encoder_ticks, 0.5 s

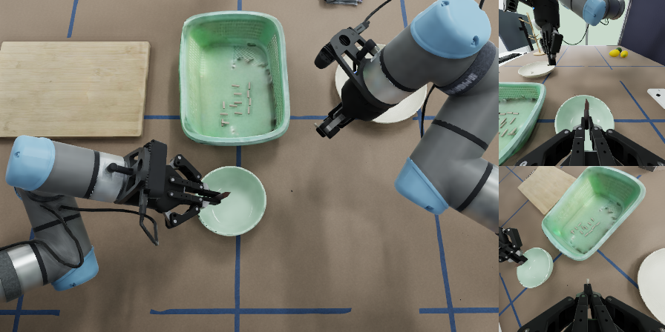R joints 43 -60 90 -63 126 23, 511 -165 122, 1 33 -94, 71 -67 -22, 4. L joints -30 -123 -68 -181 -118 -5, 393 39 79, -2 -82 -58, -100 2 0, 11. Camera 189 -18 796, 35 -1 -94, -1 -100 1
2542,1360,3071,1335,3485,2304,4,1710,650,1271,-14,700,1996,11

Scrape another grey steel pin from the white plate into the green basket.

2391,1355,3066,1585,3392,1988,0,1710,650,1271,-14,700,1996,0
